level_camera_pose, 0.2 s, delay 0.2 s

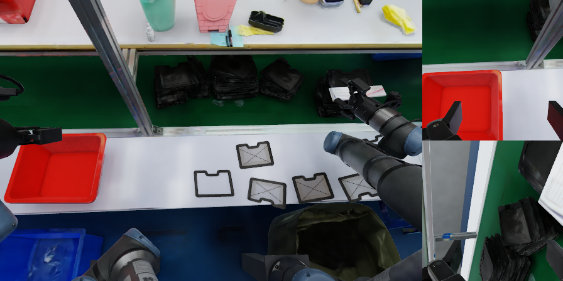R 502 703 507, -37 36 86, 22 93 -30, 88. L -367 496 221, -3 86 51, 100 3 2, 88. Camera 941, 4 92 38, 100 -4 0
R625676377463536586522593470088 L408624305497586551600503502088

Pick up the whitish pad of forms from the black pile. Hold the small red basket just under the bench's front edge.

R635688369462527589509596475088
